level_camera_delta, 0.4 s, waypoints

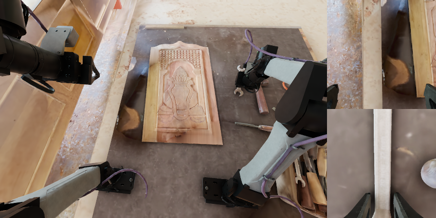R 378 587 389, 9 94 33, 96 0 -29, 24. L -253 293 246, 4 88 47, 99 1 -10, 90. Camera 601, -4 91 40, 100 4 0

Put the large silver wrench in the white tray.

R503459491498501501476 L500500500
